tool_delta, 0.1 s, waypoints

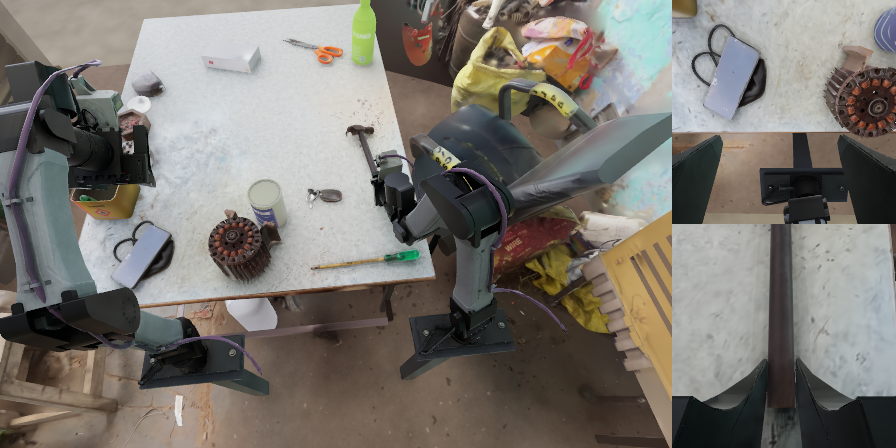R 111 835 597, -21 31 93, 97 -6 23, 20. L -403 539 396, -6 86 50, 100 3 7, 87. Camera 861, -1 87 49, 100 2 0

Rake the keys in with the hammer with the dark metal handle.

R495502499498498499480 L500500500500500500500
